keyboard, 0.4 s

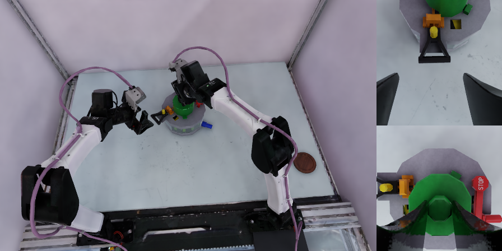R -32 755 558, -46 68 57, 79 1 62, 28. L -181 761 474, 67 50 54, 63 0 -78, 83. Camera 923, -1 87 49, 100 1 0

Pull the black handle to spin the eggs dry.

R> x12 L> d5 f9 w4
